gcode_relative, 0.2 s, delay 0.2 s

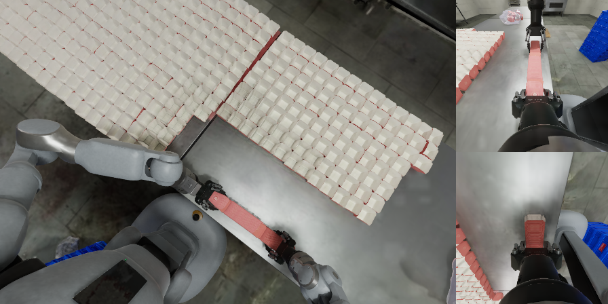R 307 -291 27, -1 35 -94, -100 -3 0, 57. L 299 -64 29, 4 -68 -73, -100 -6 0, 58. Camera 355 -54 975, 12 9 -99, 61 -79 0

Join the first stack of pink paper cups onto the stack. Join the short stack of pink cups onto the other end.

T1 G91 G1 X-0.6 Y-0.2 Z0.3 A0.2 B0.1 C0.1 S76.1
T2 G91 G1 X0.3 Y-0.4 Z0.8 A-0.3 B-0.1 C-0.1 S76.5
